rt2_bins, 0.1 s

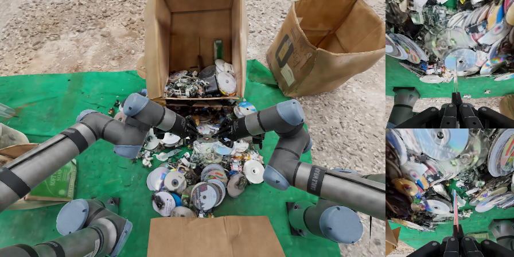R 315 -46 236, 2 66 -75, -100 3 0, 3. L 317 19 236, -3 -67 -74, 100 -4 -1, 3. Camera 63 31 895, 40 2 -92, 2 -100 -2

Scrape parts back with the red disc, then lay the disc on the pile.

0 128 128 128 128 128 128 254 128 130 130 128 128 128 194
